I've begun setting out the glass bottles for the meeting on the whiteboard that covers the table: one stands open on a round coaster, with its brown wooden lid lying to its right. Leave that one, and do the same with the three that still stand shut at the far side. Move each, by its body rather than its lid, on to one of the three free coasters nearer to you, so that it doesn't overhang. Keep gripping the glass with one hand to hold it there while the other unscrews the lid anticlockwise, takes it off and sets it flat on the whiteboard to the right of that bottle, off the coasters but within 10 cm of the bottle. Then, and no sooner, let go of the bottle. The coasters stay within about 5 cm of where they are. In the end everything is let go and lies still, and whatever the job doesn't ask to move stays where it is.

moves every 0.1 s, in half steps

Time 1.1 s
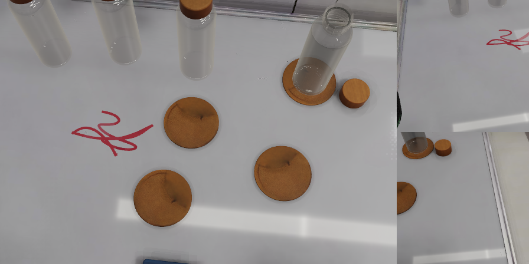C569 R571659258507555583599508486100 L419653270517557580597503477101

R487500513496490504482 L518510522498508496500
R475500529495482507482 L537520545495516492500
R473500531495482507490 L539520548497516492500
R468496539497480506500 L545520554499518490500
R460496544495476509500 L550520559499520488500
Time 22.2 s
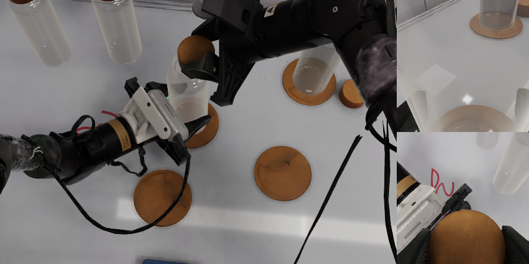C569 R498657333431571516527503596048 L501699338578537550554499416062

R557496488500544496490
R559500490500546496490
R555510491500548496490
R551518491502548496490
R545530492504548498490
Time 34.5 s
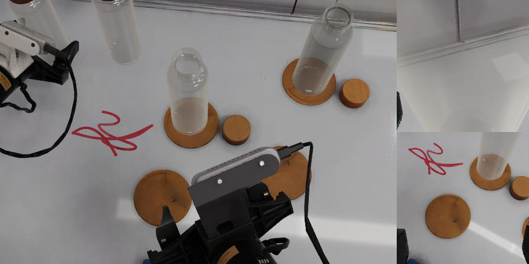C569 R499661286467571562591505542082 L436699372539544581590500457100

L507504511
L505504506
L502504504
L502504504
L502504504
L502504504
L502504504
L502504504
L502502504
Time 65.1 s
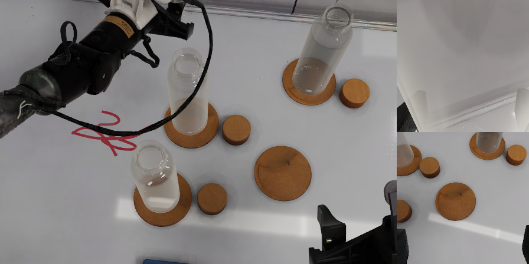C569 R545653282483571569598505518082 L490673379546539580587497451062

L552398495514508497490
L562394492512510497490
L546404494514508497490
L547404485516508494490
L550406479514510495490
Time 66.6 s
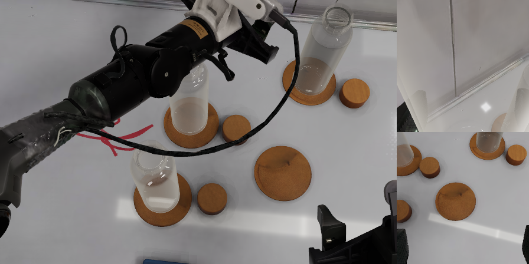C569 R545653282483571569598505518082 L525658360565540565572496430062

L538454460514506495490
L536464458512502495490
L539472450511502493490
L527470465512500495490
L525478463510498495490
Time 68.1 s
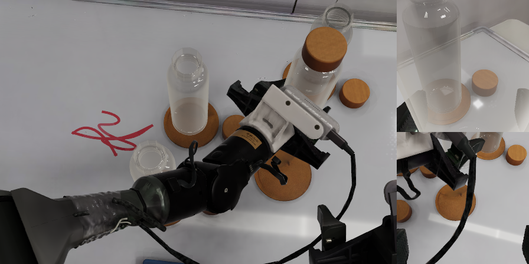C569 R545653282483571569598505518082 L541675329564540565572496431062

L495512472510492495490
R489506513498508500500 L495516470510494495490
R476510526496516500500 L493520469509494493490
R467516537494524501500 L491528465511492493490
R462524548494532501500 L492538461510494495490
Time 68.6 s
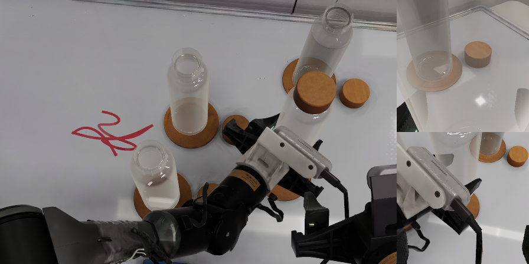C569 R542653286486571569599506513082 L540686321562540567575496433062

R459530556494540499500 L494542460510496495490
R470526545494534499500 L495524474509498493490
R475528551496538498500 L501516488509498493490
R477532556498542498500 L506512497509500493490
R486524544498534498500 L506496503511500493490
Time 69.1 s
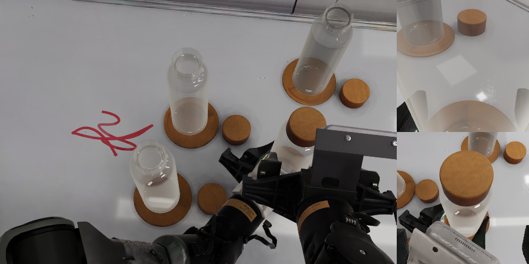C569 R533658297502573568599506490082 L539698314561541568575497434062

R500524542498534498500 L504492504510500495490
R512522541498532496500 L502498504506500497490
R516524545498534496500 L502502502
R517522534498528496500
R521518528498524496500
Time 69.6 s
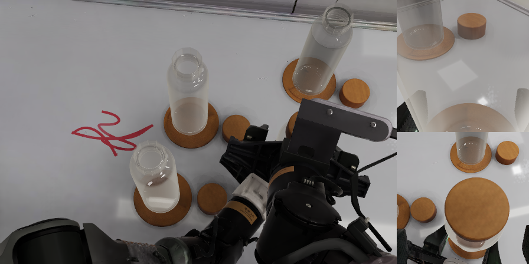C569 R531662306514574566596507471082 L539698314561538569576498435062

R522516522498522496500
R522516520498522496500
R522514518498520496500
R522514516498520496500
R521514514498518496500
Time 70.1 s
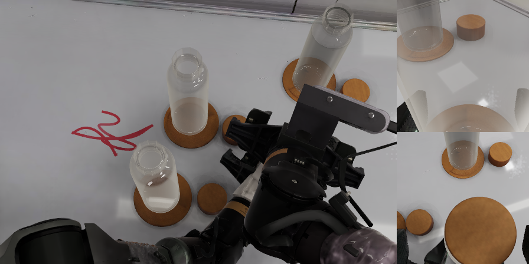C569 R533664310521574564592507462082 L540698314562537569575498434062

R523514514497518494500
R521512510497516494500
R519510504497512494500
R516508500498508496500
R516506498498506496500
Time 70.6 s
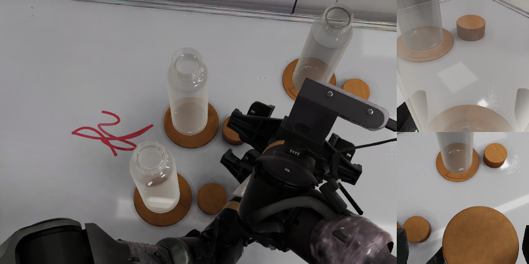C569 R534665312525574563590507456082 L540698314562537569575498434062

R516506498498506496500
R514506499498506496500
R514506499498506496500
R514506499498506496500
R514506499498506496500
R514506499498506496500
R512506499500506496500
R508504499
R504502500
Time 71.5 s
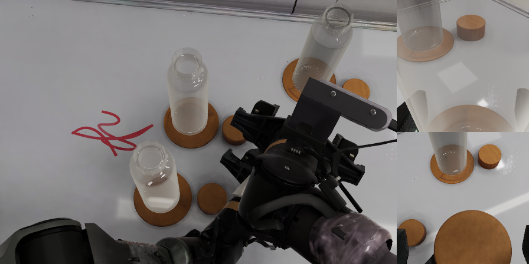C569 R535665312527574562589506454082 L540698314562537569575498434062

R502502498
R502504498
hold
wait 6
R502502496498500500484
R501500494498500500484
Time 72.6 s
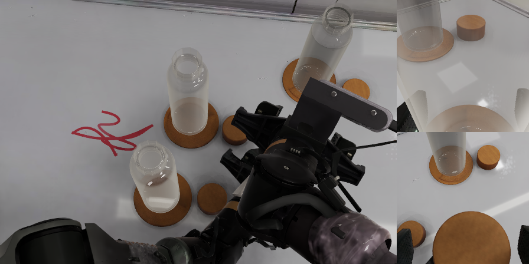C569 R536665312528573562588506454071 L540698314562537569575498434062

R501500494498500500461
R501502494498500500468
R500500496498498500482
R500500496498498500487
R500502496498498500487
R500502496498498500487
R498500496500484500490
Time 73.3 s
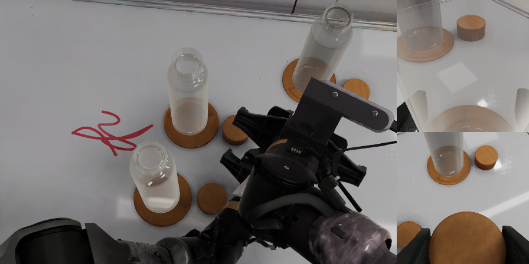C569 R536665312529573562588505453049 L540698314562537569575498434062

R496502496500470500490
R494502497498456498490
R492502499498446498490
R492500499498444498490
R490500497500444498490
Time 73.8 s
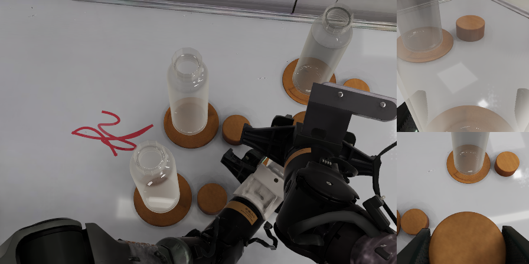C569 R536665312511573567598505479049 L540698314562537569575498434062

R492500497500446498490
R492500497500446498490
R492500497500446498490
R492500497500448500490
R494500497502450500490
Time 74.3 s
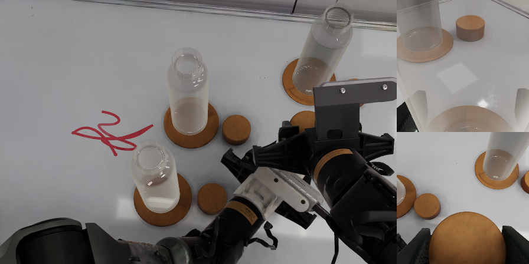C569 R535665312488574566599504514049 L540698314562537569575498434062

R494500497502452500490
R494500497502454502490
R494500497502456500490
R496500496502456500490
R495500494502456500490
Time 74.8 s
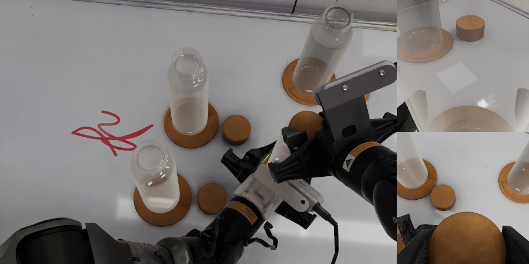C569 R534665312468574559590504544049 L540698314562537569575498434062

R493500495502454500490
R493500495500452502490
R491500495500450502490
R494498497500450502490
R494498497502450500490
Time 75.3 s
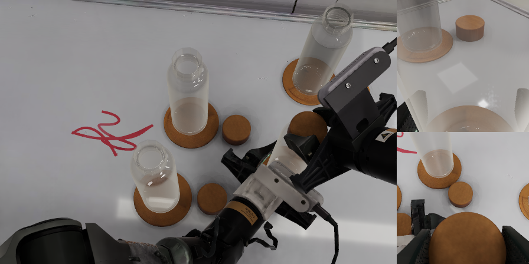C569 R534665311450574546571505570049 L540698314562537569575498434062

R494498497502450500490
R494498497502450500490
R496498496500450502490
R496494496500450502490
R496490496502450502490
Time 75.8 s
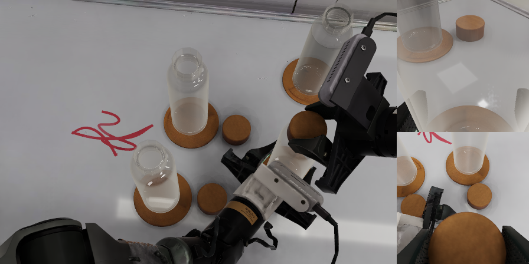C569 R533665310439574528547505588049 L540698314562537569575498434062

R498478496502466500490
R498470498502482502490
R498470498502492502490
R498470500502500502490
R498472500
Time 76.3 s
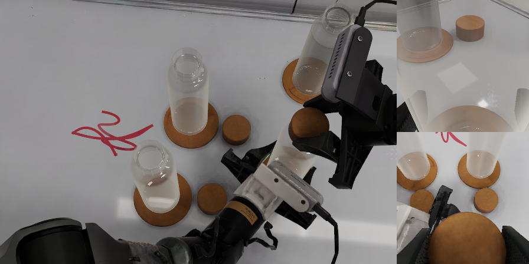C569 R533662310435574519533505594049 L540698314562537569575498434062

R498470500500506502490
R498466500502506502490
R498464500504506502490
R498464500506506501490
R498470500506504501490
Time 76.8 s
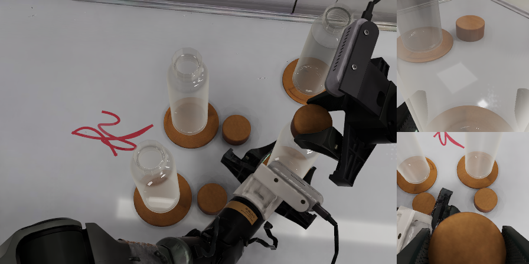C569 R533659309436574520538507592049 L540698314562537569575498434062

R498476502
R496478504506502501490
R496480504506500501490
R496480504506500501490
R496480504506500503490
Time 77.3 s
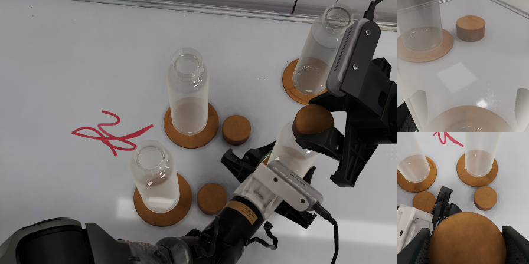C569 R534659309437575520538507592049 L540698314562537569575497434062

R496480504506502503490
R494480505506500503490
R494480505506500503490
R494480505506500503490
R494480505506500503490
R494480505506500503490
R495480507506500503490
R494482505506500501490
R496486504
R496488502
R496490502
R496490502
R496490502
R496490502
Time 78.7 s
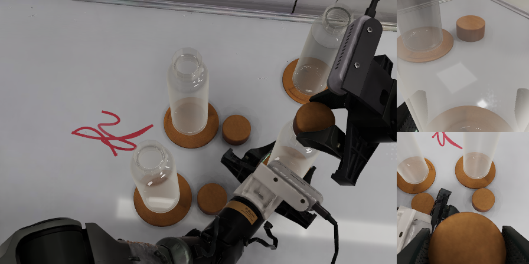C569 R534657310437574522538505592049 L540698314562537569575497434062

R496492502
R498494502
R498496502
hold
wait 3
R514498501500512500490
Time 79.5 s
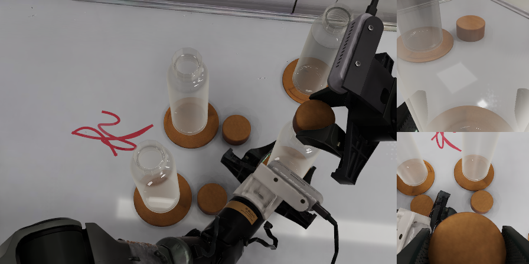C569 R534656310436574523538505592049 L540698314562537569575498434062

R528498499500524496490
R544500500499536494490
R559508502499544492490
R569516503499548490490
R573520503499548488490
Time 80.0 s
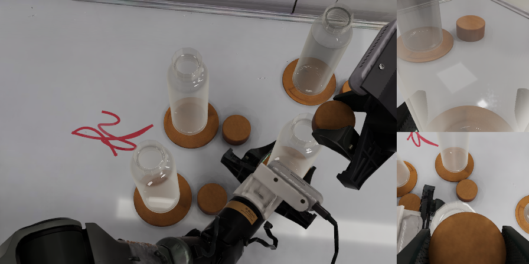C569 R539654309443575535555504583049 L540698314562537569575498434062

R571526505501550486490
R569530505503550486490
R565538508505550485490
R561544510505548485490
R557552512509546485490
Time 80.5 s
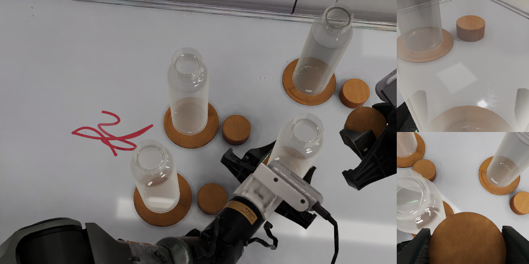C569 R552660310466578552582497558049 L540698314562537569575498434062

R554558513511546485490
R552568515514544483490
R552576517518542482490
R538554514517528486490
R530556515517516488490
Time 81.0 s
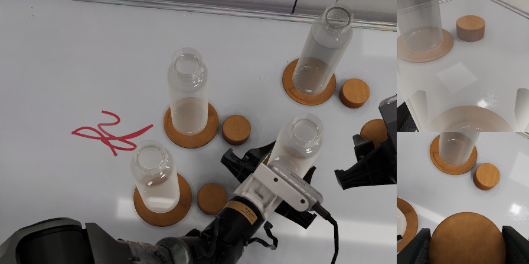C569 R561672312490576565594486532049 L540698314562537569575498434062

R525568514517510490490
R521566512513506491490
R511574505512494495490
R509566505512488495490
R500560500506484501490
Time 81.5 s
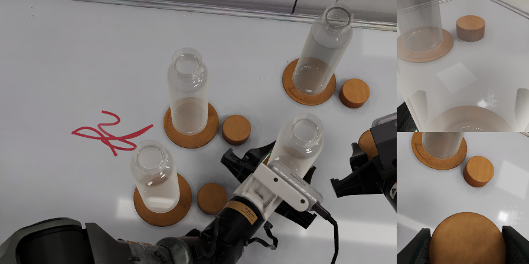C569 R564684313494571570594479528049 L540698314562537569575498434062

R491560491499472508490
R478568484493462513490
R467576473487452515490
R461576468484450518490
R460566466482452520490
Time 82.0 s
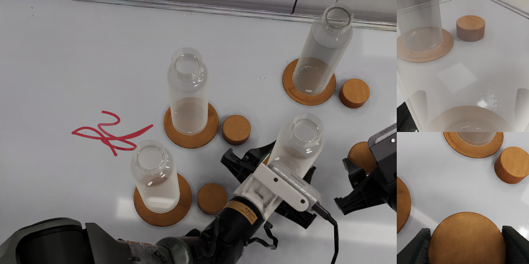C569 R562697311473572564586488550049 L540698314562537569575498434062

R460560466480454520490
R461554472482456518490
R461552474484458518490
R472536479489470513490
R479532486493482509490
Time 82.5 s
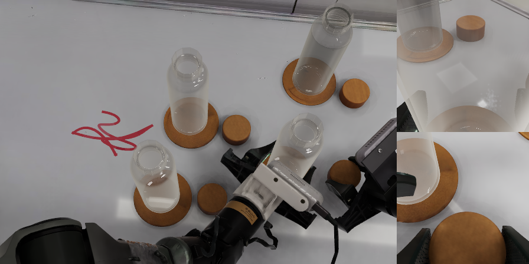C569 R557707307453574547572502569049 L540698314562537569575498434062

R483532492497488506490
R485534495498492504490
R486530497499494506490
R488524497499494506490
R488516497499494506490
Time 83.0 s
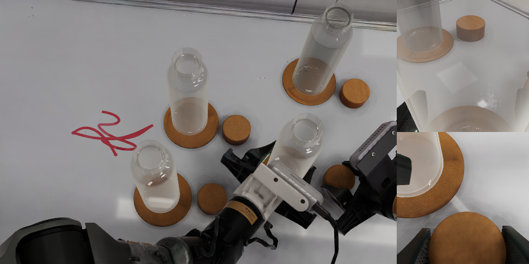C569 R556712307451575545570504571049 L540698314562537569575498434062

R488514497500494504490
R489516495
R489514495
R489514493500496504490
R487512493499496506490
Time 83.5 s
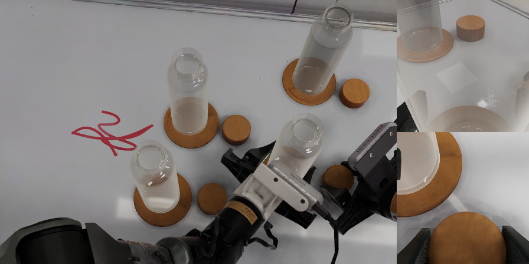C569 R556715307451575545570503571049 L540698314562537569575498434062

R487510491499496506526
R487508491499496506526
R487506491498496504518
R489504491
R489504491498496504500
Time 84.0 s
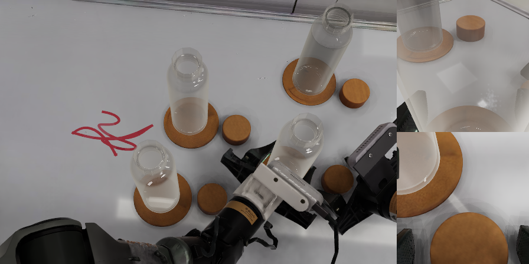C569 R556715307451575545570503571073 L540698314562537569575498434062

R489504491498496504500
R489504491
R489504491
R489504491
R489504491
R491504493
R495504492
R495502492
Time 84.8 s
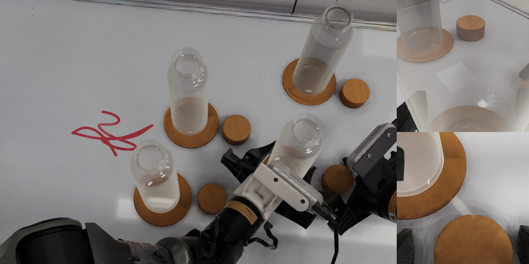C569 R555715307449574544569504572073 L540698314562537569575498434062

R495502494
R495502494
R495502494
R495502494
R495502492
R495502492
R495502494
R495502494
R503474488
R510444483500500502500
R510444483
R515438490501508506500 L500500500500500500539
R518430498503516510500 L500500500500500500539
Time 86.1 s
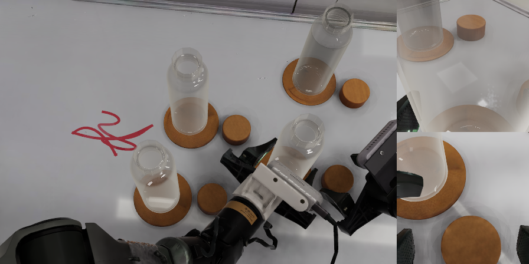C569 R556707306449573545569504572073 L540698314562537569575498434071

R523418506503522512500 L500498500500500500529
R517440504503516510500 L484494477500500500510
R510468501502508504500 L470494461
R506488499 L470490457
R504494502 L476478460503500494500
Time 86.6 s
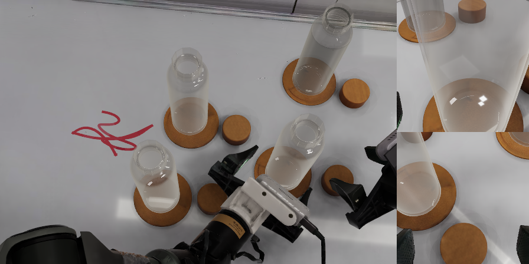C569 R558698307449569551575508565073 L534701309560540569575500434100

R504496502 L479474468503500492500
R504496502 L481474472503500492500
R504496502 L486476477501498492500
R504496502 L490476481501498492500
R506496501 L492478485501500494500
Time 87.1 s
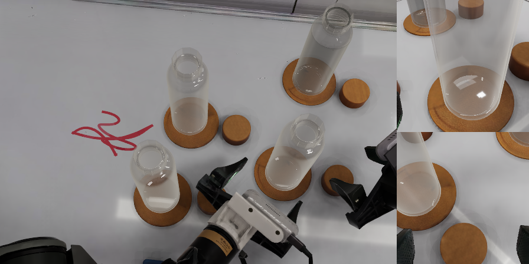C569 R558697307449569551575508565073 L530699303561540569575499434100

R504496502 L493480487501500494500
R504496500 L493480487501500494500
R504496500 L494480484503500494500
R504498500 L497480486503498494500
R504498500 L501482492503498494500
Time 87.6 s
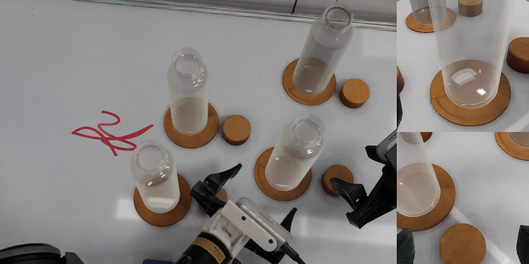C569 R558697307449569551575507565073 L528698301561539569575500434100

R504498500 L504482498501500494500
L504482500501500494500
R504498500 L504484500501500494500
R504498500 L504486500501500494500
L504486500501500494500
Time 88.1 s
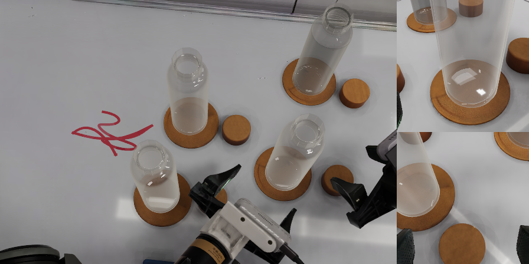C569 R558697307449569552576507565073 L527698300561539569575499434100

L506484499501500494500
L506484499501500494500
L506484501503500494500
L506484501503500494500
L506484501501500494500
L506486499
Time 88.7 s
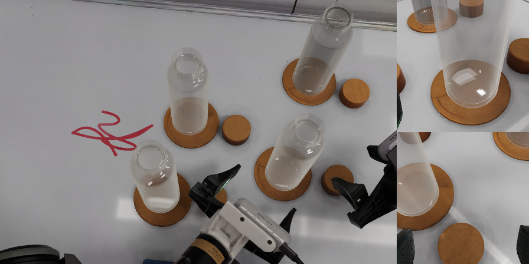C569 R559697307450569552576507565073 L527698301561539569576499435100

L506486499
L506486499
L506486499
L506486499
L506486499
L506488499
L504492500
L504494500
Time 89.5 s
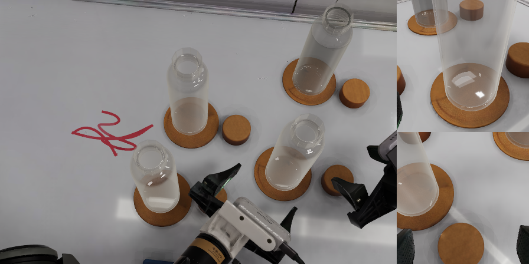C569 R559697307450569552576507565073 L527697301561538569576498435100

L504494500
L504494500
L504494500
L504496500
L504496500
L502498500
hold
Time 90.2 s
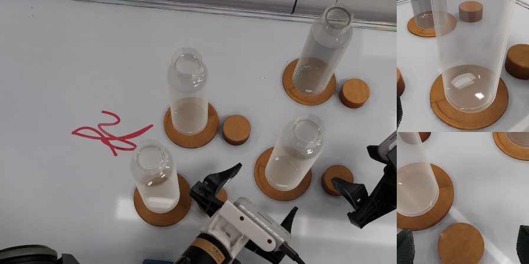C569 R559697307450569552576507565073 L528696301561538569576498435100

hold
hold
hold
hold
hold
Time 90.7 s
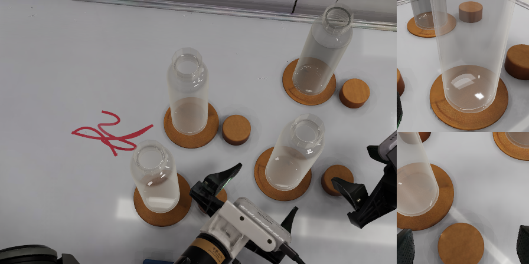C569 R559697307450569552576507565073 L528696301561538569576498435100

hold
hold
hold
hold
hold
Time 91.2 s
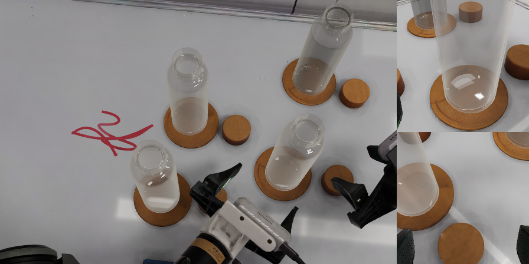C569 R559697307450569552576507565073 L528696301561538569576498435100

done
